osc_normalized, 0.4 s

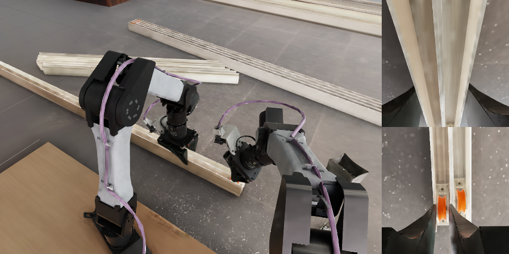R 335 152 74, -16 59 -79, 96 27 0, 13. L 296 318 43, -1 -1 -100, 96 29 -1, 41. Camera -39 -89 662, 48 56 -68, 76 -65 0

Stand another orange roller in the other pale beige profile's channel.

[0.002, -0.001, -0.005, -0.001, 0.014, 0.002, 1.00, 0.000, 0.000, 0.000, 0.000, 0.000, 0.000, 1.00]
